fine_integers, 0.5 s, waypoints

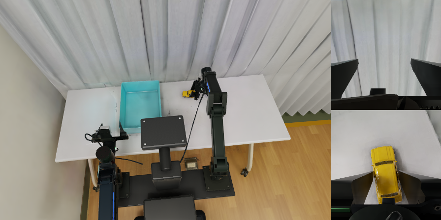R 553 -205 26, 14 47 -87, 95 -31 -1, 46. L 245 254 258, 100 2 -7, -2 100 2, 84. Camera -170 3 1115, 49 -2 -87, -7 -100 -1
55275,-20521,2629,-22448,-16213,-5814,4571,24512,25386,25828,-68,16360,305,8440

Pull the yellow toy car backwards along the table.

52232,-33232,2288,-23538,-15258,-5901,0,24513,25380,25838,-66,16356,303,8440
